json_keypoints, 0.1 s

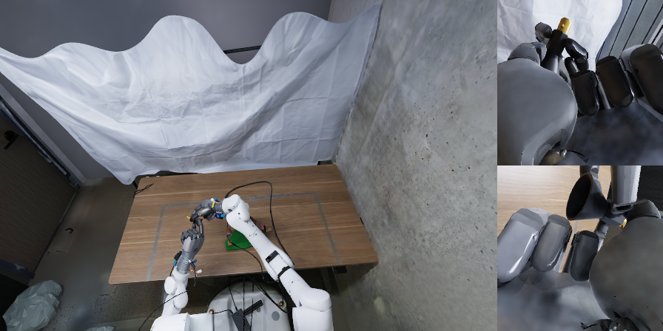R 480 240 301, -57 70 -42, -69 -13 72, 17, tips -66 -152 218, -66 -178 219, -31 -144 124, -10 -148 121, 4 -149 111. L 464 225 296, 97 22 9, 2 -44 90, 29, tips -51 141 226, -49 180 226, -23 143 133, -4 147 129, 11 154 118. Camera -90 -40 1311, 67 -1 -75, -6 -100 -3
{"right": {"points": [548.9, 156.2, 351.4, 492.9, 242.7, 287.4, 467.4, 238.0, 314.0], "thumb": [-66.4, -152.0, 217.7], "index": [-66.1, -177.7, 218.7], "middle": [-31.4, -143.9, 124.3], "ring": [-10.0, -148.2, 121.3], "little": [4.3, -149.5, 110.8]}, "left": {"points": [347.6, 198.5, 284.6, 464.5, 214.2, 317.6, 463.7, 236.0, 273.8], "thumb": [-51.3, 141.4, 225.7], "index": [-49.1, 179.7, 226.2], "middle": [-22.8, 143.2, 133.2], "ring": [-3.5, 147.1, 129.3], "little": [10.6, 154.3, 117.6]}}

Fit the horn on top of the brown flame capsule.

{"right": {"points": [548.8, 156.1, 351.4, 487.0, 241.6, 293.4, 473.3, 239.0, 307.7], "index": [-66.0, -177.5, 218.6], "middle": [-31.4, -144.0, 124.1], "ring": [-9.9, -148.0, 121.6], "little": [4.2, -149.7, 110.6]}, "left": {"points": [355.8, 200.3, 284.7, 472.8, 215.6, 318.2, 471.9, 238.0, 272.7], "thumb": [-51.3, 141.5, 225.7], "index": [-49.0, 179.5, 226.2], "middle": [-22.8, 143.3, 133.0], "little": [10.5, 154.5, 117.4]}}
